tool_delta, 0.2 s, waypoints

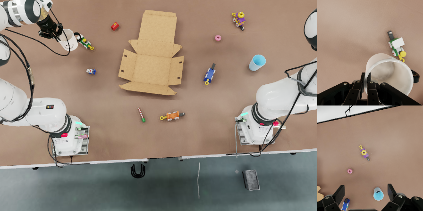R 542 656 874, 3 100 7, 99 -2 -13, 88. L -584 956 706, 2 100 -5, 91 0 42, 8. Camera 1139, -1 95 31, 100 1 0

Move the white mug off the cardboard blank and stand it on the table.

R500500500500500500501 L550474496500507498492
